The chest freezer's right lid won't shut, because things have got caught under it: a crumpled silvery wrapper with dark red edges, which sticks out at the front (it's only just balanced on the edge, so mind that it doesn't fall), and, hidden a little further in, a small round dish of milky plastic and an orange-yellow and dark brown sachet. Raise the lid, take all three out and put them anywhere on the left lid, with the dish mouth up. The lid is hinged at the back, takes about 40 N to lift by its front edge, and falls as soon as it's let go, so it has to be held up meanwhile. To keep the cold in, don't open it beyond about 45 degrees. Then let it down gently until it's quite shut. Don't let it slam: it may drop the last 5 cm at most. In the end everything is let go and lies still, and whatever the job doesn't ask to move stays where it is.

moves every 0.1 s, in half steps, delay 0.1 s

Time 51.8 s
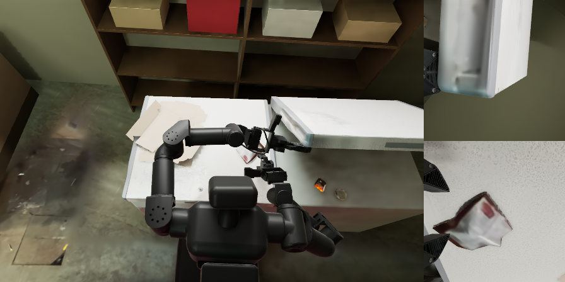C561 R568801390490576564498436577058e622774283 L612735372598513487498433426000e465722368

L497474537501492494500
L497474537501492494500
L497474537501492494500
L497474537501492494500
R506494499501504508538 L497474537501492494500
R514488500501508518538 L497474537501492494500
R526480498502510528529 L497474537501492494500
R532472499504514532512 L497474537499492494500
R538472499504514532500 L497474535499492494500
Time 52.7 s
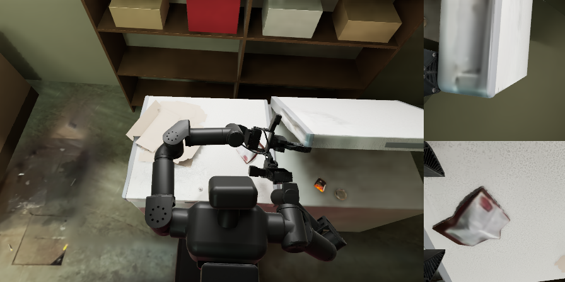C561 R571797390480572566515436575095e622774276 L612735372598513487498433426000e465722368

R534472499503514534500 L497474537501492494500
R540472498503516534500 L497474537501492494500
R536472499503516534500 L497474537501492494500
R538474499503516534500 L497474537501492494500
R538472501505516534500 L497474537501492494500
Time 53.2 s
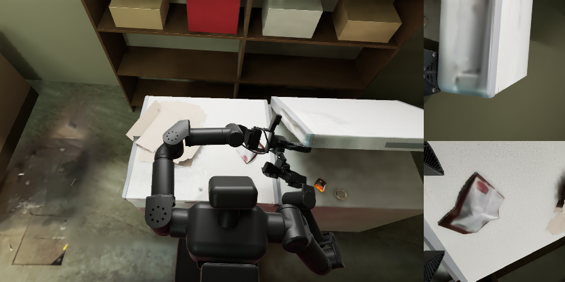C561 R577790390466562571543443571096e615776264 L612735372598512487498433426000e465722368

R540474500505516534500 L497474537501492494500
R538474501503514534500 L497474537501492494500
R538474501503514536500 L497474537501492494500
R537472503503516536500e449522493 L497474537501492494500
R537472503505516534500 L497474537499492494500
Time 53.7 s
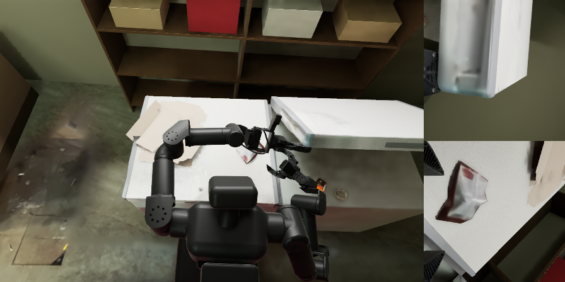C561 R585783389457548577566459563096e603781259 L612735372598512487498433426000e465722368

R535470503505514534500 L497474537499492494500
R531476502504512530500 L497474537501492494500
R527478502503512524500e495500497 L497474537501492494500
R516488502502506514500e511494492 L497474537501492494500
R510500499 L497474537501492494500
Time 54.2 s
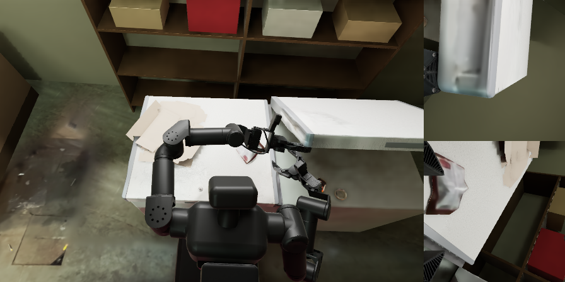C561 R590778390455535582580474555096e596784259 L612735372598512486498433426000e465722368

L497474537501492494500
L497474537501492494500
L497474537501492494500
L497474537501492494500
L497474537501492494500
L497474537499492494500
R502506500498500500500e504498501 L497474537499492494500
R508524501494498499500e514496500 L497474537501492494500
R520548499490494497500e526490500 L497474537501492494500
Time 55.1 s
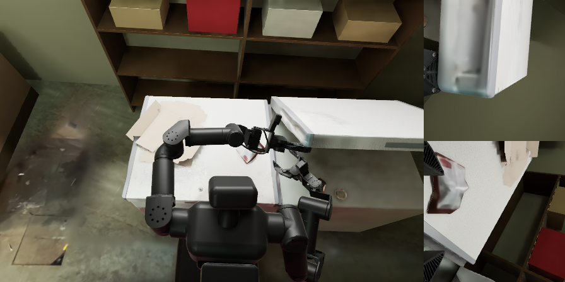C561 R592779390455537581579475556096e599783258 L612735372598512486498433426000e465722368

R532572496486490498500e536484501 L497474537501492494500
R545590492479490497500e547478502 L497474537501492494500
R561602485475492497500e555472502 L497474537501492494500
R574606478475490497500e561468504 L497474537501492494500
R590610467473492496500e563462505 L497474537501492494500
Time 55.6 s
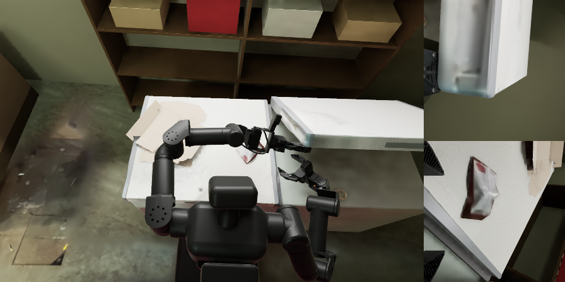C561 R603801387448550569573484567096e610777259 L612735372598512486498433426000e465722368

R606604461473494494500e566458509 L497474537501492494500
R615592454475496493500e564452513 L497474537501492494500
R626580448475498493500e563450515 L497474537501492494500
R631564443477500493500e559448520 L497474537499492494500
R632546445479500493500e555448520 L497474537499492494500
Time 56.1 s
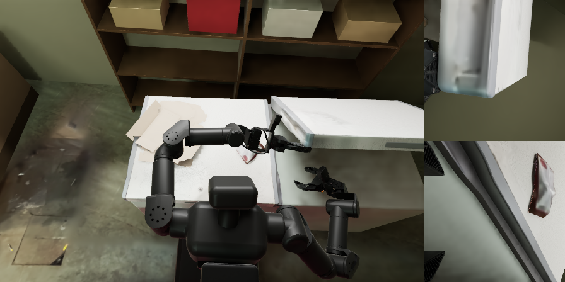C561 R632822375448566555569495572096e625766262 L612735372598512486498433426000e465722368

R626532446481502493500e550450523 L497474537501492494500
R616518451485504492500e541454520 L497474537501492494500
R603508455487504492500e535458517 L497474537501492494500
R585500462489504493500e527464516 L497474537501492494500
R563496473493502495500e520474513 L497474537501492494500
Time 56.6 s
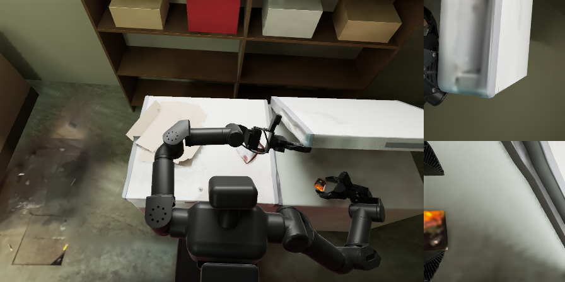C561 R659826364453575547571500571096e635756267 L612735372598512486498433426000e465722368

R538498483e511486509 L497474537501492494500
R515500492e505494503 L497474537501492494500
L497474537501492494500
L497474537501492494500
L497474537499492494500
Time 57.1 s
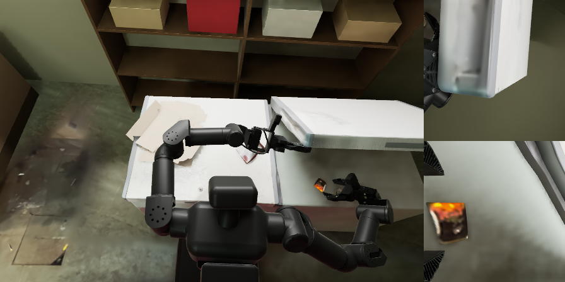C561 R664825362455576546571500571096e637753269 L612735372598512486498433426000e465722368

L497474537499492494500
L497476537501492494500
L497474537501492494500
L497474537501492494500
L497474537499492494500
R499508504e499504506 L497474537499492494500
R496524515e497516523 L497474537501492494500
R494542527500496500500e494526543 L497474537501492494500
R487548536502494500500e492532558 L497474537501492494500
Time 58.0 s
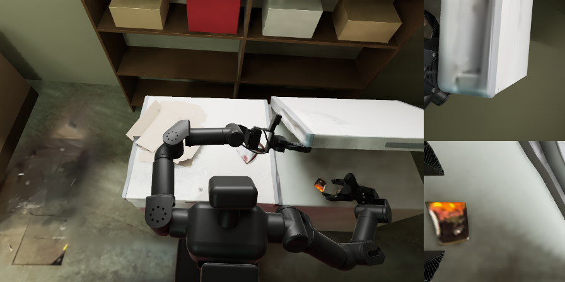C561 R663830363454577545570500572096e637755272 L612735372598512486498433426000e465722368

R485542538500494500500e492526558 L497474537501492494500
R486524532500496502500e494518543 L497474537501492494500
R495506519e497508523 L497474537501492494500
R499500508 L497474537501492494500
L497474537501492494500
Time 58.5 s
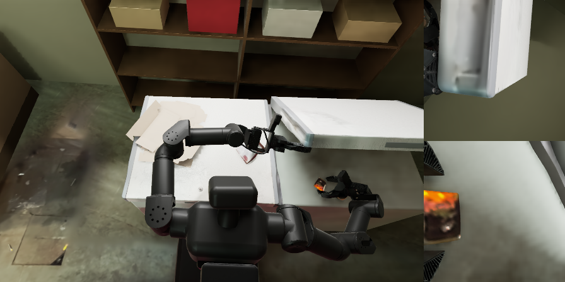C561 R661836369453577543568500574096e635759280 L612735372598512486498433426000e465722368

L497474537501492494500
L497474537501492494500
L497474537499492494500
L497474537499492494500
L497474537501492494500
L497474537501492494500
R500500500500500500460 L497474537501492494500
R500500500500500500460 L497474537501492494500
R500500500500500500460 L497474537501492494500
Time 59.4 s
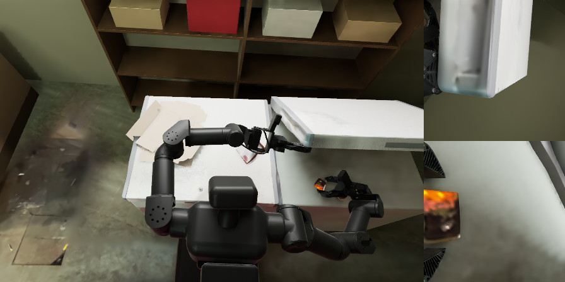C561 R661836369452576543567500574072e635759280 L612735372598512486498433426000e465722368

R500502500500500500474 L497474537501492494500
R501506496500500498485 L497474537501492494500
R501508496498500498493 L497474537501492494500
R501510494 L497474537501492494500
R501510494 L497474537499492494500
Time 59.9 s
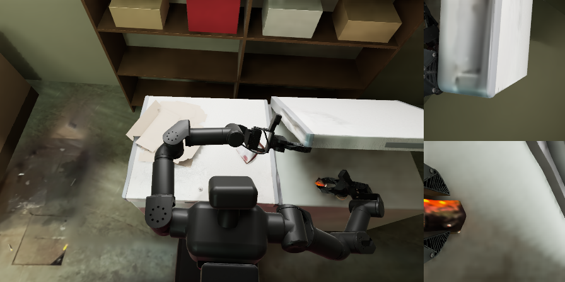C561 R661834370452576544567499574049e636759280 L612735372598512486498433426000e465722368

R501510492 L497474537499492494500
R501510492 L497476537501492494500
R501510492 L497474537501492494500
R501510492 L497474537501492494500
R501510492 L497476537499492494500
R501510492 L497474537499492494500
R499484492 L497474537501492494500
R495458493 L497474537501492494500
R477424497 L497474537501492494500
R460410500 L497476537501492494500
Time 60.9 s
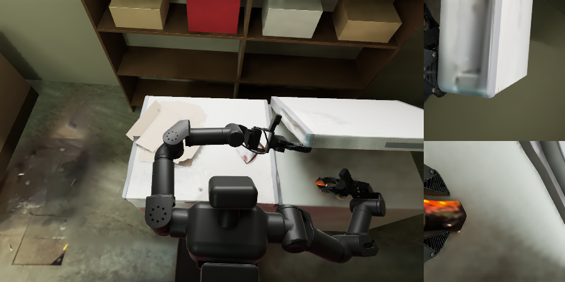C561 R659827369452576543568501574047e636756275 L612735372598512486498433426000e465722368

R445410498 L497476537501492494500
R437414499 L497474537499492494500
R443430498 L497474537499492494500
R453442498 L497476537501492494500
R475470497 L497476537501492496500
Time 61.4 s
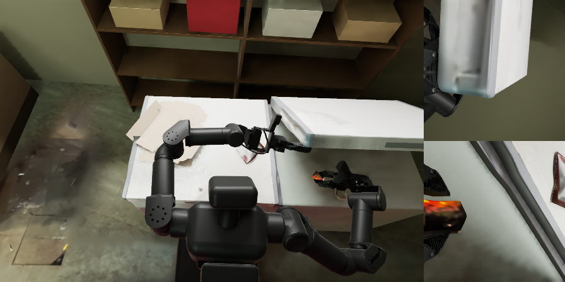C561 R645808370452577543567500574047e637752265 L612735372598512486498433426000e465722368

R492490499 L497474537501492496500
L497474537501492494500
L497474537501492494500
L497474537499492494500
L497474537499492494500
L497474537501492494500
L497474537501492494500
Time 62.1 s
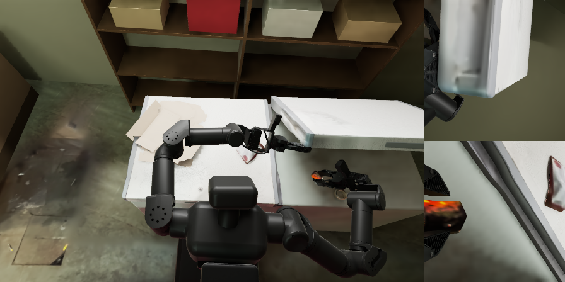C561 R644806370452577543567500574047e636752263 L612735372598513486498433426000e465722368

L497474537501492494500
R493498507502502500500e498502498 L497474537501492494500
R477500521504504501500e498506500 L497474537501492494500
R451502539507506505500e497508505 L497474537499492494500
R425504553507506507500e497512508 L497474537499492494500
R401504558507508507500e496516513 L497474537501492494500
R383504557507508507500e494518513 L497474537501492494500
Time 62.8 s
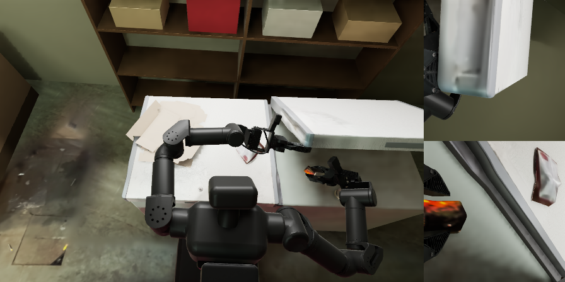C561 R632807380453573550573499569047e636754265 L612735372598513486498433426000e465722368

R367508547505508507500e492520515 L497474537501492494500
R359510532501506506500e492520517 L497474537501490494500
R355512514497504505500e493520519 L497474537501490494500
R356512498496502501500e493520519 L497474537499492494500
R364512481495500497500e492518517 L497474537499492494500
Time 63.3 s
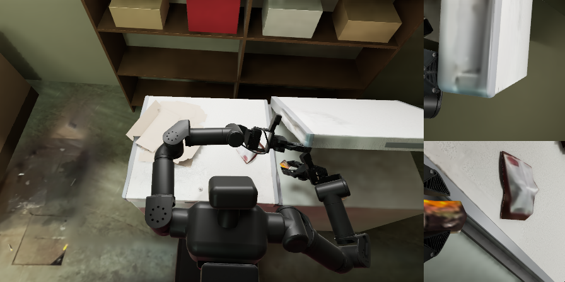C561 R599811386455572554578502562047e634758268 L612735372598513487499433426000e465722368

R376510467495496495500e492516515 L497474537501492494500
R393506460495494493500e494514515 L497474537501492494500
R416504461497494492500e494512513 L497474537501492494500
R439500468499494494500e495508509 L497474537501492494500
R463498481e497506505 L497474537501492494500
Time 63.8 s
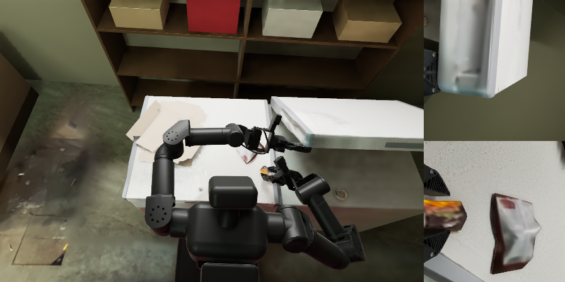C561 R576814377458576549577500564047e633761271 L612735372598513487499433426000e465722368

R483498494e499502504 L497474537501492494500
R496498501 L497474537501492494500
L497474537501492494500
L497474537499492494500
L497474537499492494500
L497474537501492494500
L497474537501492494500
L497474537501492494500
L497474537501492494500
R500510500e500500502 L497474537501492494500
R500532500e500500498 L497474537501492494500
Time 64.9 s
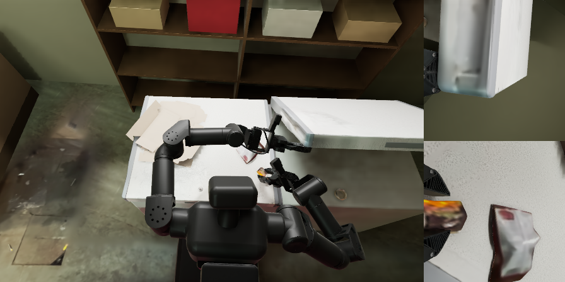C561 R574813376458576550576499565047e632761271 L612735372598513487499433426000e465722368

R502544498e499500496 L497474537501492494500
R501530494e500500498 L497474537499492494500
R499510496 L497474537499492494500
L497474537501492494500
L497474537501492494500
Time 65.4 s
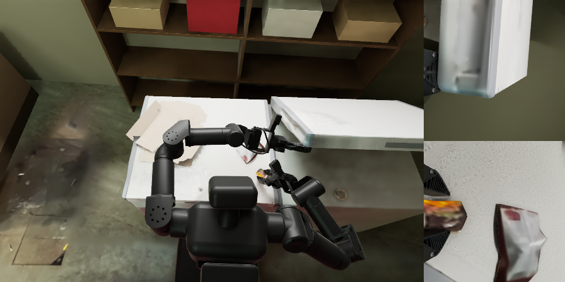C561 R574818376458576550576500565047e632761271 L612735372598513487498433426000e465722368

L497474537501492494500
L497474537501492494500
L497474537501492494500
L497474537501492494500
L497474537501492494500
R502502500498500500540 L497474537499492494500
R502502500498500500540 L497474537499492494500
R500500502500500500531 L497474537501492494500
R500498502502500500513 L497474537501492494500
L497474537501492494500
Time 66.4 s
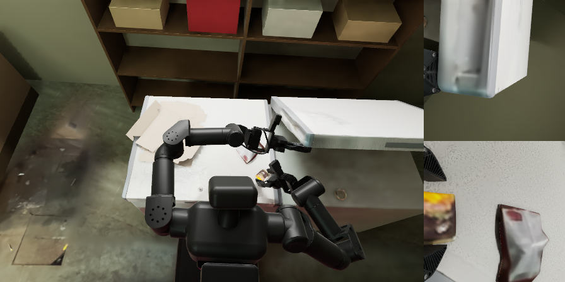C561 R574819376458576549576500565086e632761271 L612735372598513487498433426000e465722368

L497474537501492494500
L497474537501492494500
L497474537501492494500
L497474537501492494500
L497474537499492494500
R504482497 L497474537499492494500
R505462493 L497474537501492494500
R517440490 L497474537501492494500
R526430486 L497474537501492494500
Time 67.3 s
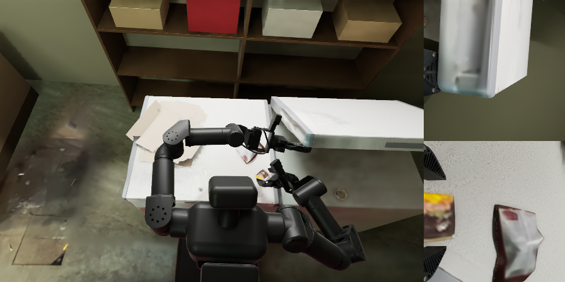C561 R575812374458576549576500565086e633760270 L612735372598512487498433426000e465722368

R531438490 L497474537501492494500
R527450490 L497474537501492494500
R515474494 L497474537501492494500
R506492499e506490501 L497474537501492494500
Re506492503 L497474537501492494500
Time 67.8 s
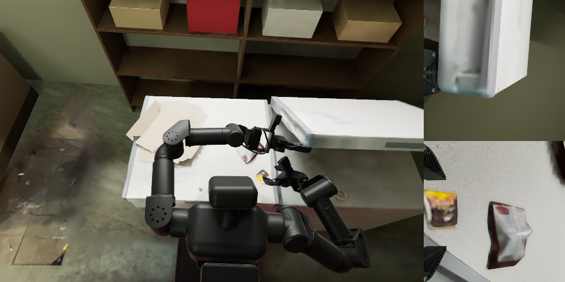C561 R579802372458576550576500565086e634757268 L612735372598512487498433426000e465722368

L497474537499492494500
L497474537499492494500
L497476537501492494500
L497474537501492494500
L497474537501492494500
L497476537499492494500
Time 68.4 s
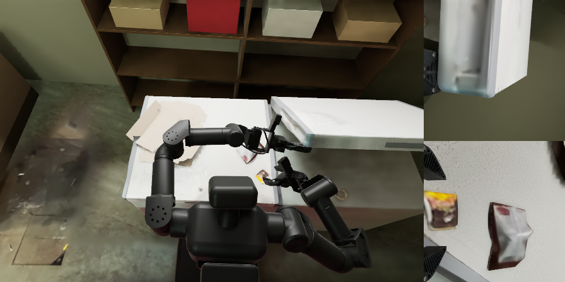C561 R580802372458576549576500565086e635756267 L612735372598512486498433426000e465722368

R504502501e502498502 L497474537499492494500
R519510505497504505500e504494497 L497474537501492494500
R540522511495510507500e505488489 L497474537501492494500
R565536515493516509500e503484481 L497476537501492494500
R587548512491520511500e505480475 L497476537501492494500
R614556508492524513500e504474471 L497474537501492494500
